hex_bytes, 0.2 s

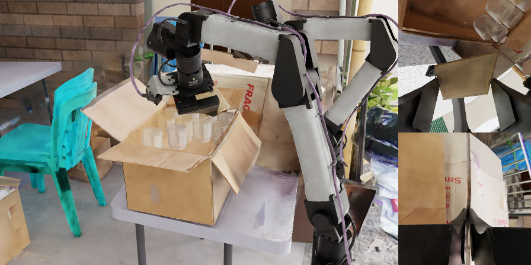R 118 314 1393, -67 35 65, 25 -72 64, 4. L 17 352 1031, 5 85 52, -28 -49 83, 76. Camera 693, 0 39 92, 100 1 0

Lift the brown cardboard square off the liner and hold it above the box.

8DF7218118DC7F78C2FFF7EA6FA7817E5780727324
